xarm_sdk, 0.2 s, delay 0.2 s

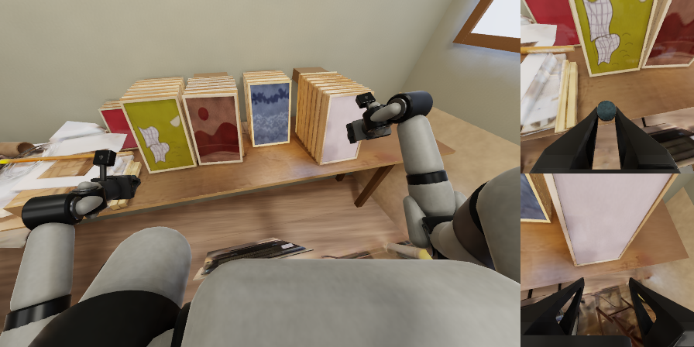R 592 -304 217, 68 -19 -71, 2 -96 27, 71. L 436 485 126, 82 4 -57, 6 -100 0, 25. Base. Camera 66 59 547, 70 0 -71, 0 -100 0
right.set_servo_cartesian([591.8, -303.6, 216.6, 159.0, -40.2, 15.3])
right.set_gripper_position(674)
left.set_servo_cartesian([436.2, 485.1, 125.6, 179.6, -55.0, 3.6])
left.set_gripper_position(234)
base.move(0.0, 0.0, 0.0)

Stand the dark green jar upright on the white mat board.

right.set_servo_cartesian([591.9, -303.4, 216.8, 159.0, -40.3, 15.3])
right.set_gripper_position(676)
left.set_servo_cartesian([439.1, 529.3, 139.2, 178.5, -55.4, 8.6])
left.set_gripper_position(0)
base.move(-0.1, 0.2, 0.0)
